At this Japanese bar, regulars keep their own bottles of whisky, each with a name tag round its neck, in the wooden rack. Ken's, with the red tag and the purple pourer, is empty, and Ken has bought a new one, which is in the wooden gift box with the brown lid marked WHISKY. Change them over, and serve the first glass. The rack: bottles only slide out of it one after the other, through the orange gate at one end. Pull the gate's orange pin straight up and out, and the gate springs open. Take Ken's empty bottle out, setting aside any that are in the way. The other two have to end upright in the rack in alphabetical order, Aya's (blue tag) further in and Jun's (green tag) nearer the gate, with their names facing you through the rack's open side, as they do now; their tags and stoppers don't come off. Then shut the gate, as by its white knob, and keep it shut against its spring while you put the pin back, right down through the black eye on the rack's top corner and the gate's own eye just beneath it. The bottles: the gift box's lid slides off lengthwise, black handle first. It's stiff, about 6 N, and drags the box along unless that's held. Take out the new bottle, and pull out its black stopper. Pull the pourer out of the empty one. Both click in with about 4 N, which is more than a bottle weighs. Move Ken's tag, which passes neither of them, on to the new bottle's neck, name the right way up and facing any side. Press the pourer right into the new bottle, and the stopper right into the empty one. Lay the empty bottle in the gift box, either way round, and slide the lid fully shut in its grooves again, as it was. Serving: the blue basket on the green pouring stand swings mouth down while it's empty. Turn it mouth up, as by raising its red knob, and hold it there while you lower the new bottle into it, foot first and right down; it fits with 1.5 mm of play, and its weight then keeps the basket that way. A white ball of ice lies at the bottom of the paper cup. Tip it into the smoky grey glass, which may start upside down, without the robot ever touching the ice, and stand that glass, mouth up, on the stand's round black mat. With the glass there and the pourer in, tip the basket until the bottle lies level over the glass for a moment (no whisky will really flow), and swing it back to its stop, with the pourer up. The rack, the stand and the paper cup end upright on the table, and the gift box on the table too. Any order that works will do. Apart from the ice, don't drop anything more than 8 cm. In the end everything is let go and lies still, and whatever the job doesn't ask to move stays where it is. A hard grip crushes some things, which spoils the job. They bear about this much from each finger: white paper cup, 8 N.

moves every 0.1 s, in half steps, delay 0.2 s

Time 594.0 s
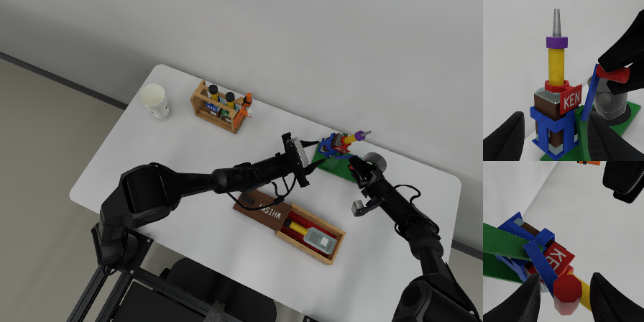C570 R580673314451525584472405511035 L557667316589519542536528411042

L470536461500498529500
R490502472 L469538464498504534500
R478504446 L461540467495508537500
R472510438493510510524 L454542466493514543500
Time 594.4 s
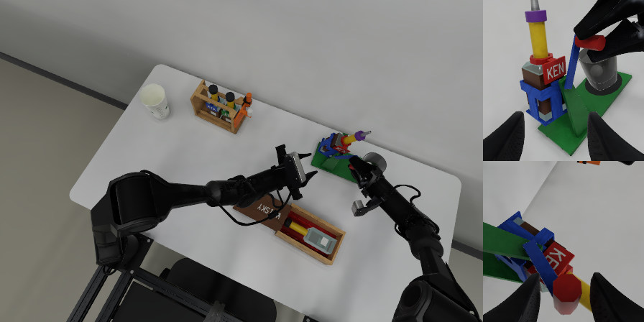C570 R579673313451524584471405511035 L551672310584532544533535412042

R474516446489520520524 L450542467490518546500
R482522460486528528512 L448538471487522545500
R491530469484532529500 L445532474486526543500
R494532476483532530500 L439526477485528540500
